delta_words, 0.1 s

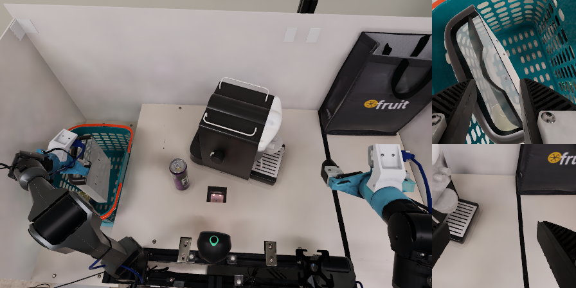R 333 579 283, 6 62 78, 100 -5 -4, 93. L -461 811 409, 3 86 50, 92 17 -35, 43. Camera 1072, 1 86 51, 100 -1 0

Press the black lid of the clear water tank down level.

R right 0 tipaway 0 L right 5 near 17 tipnear 1 ccw 1 tipright 5 close 1
